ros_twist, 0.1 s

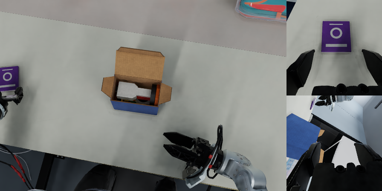R 210 -60 131, 7 99 10, -53 -5 85, 58. L 228 409 34, 64 27 -72, 39 -92 1, 81. Camera 115 -26 899, 24 7 -97, 28 -96 0

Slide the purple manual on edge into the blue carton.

right_twist: {linear: {x: 0.000, y: 0.000, z: 0.000}, angular: {x: 0.00, y: 0.00, z: 0.00}}
right_gripper: {position: 0.058}
left_twist: {linear: {x: 0.015, y: 0.005, z: -0.020}, angular: {x: 0.00, y: 0.00, z: 0.00}}
left_gripper: {position: 0.081}
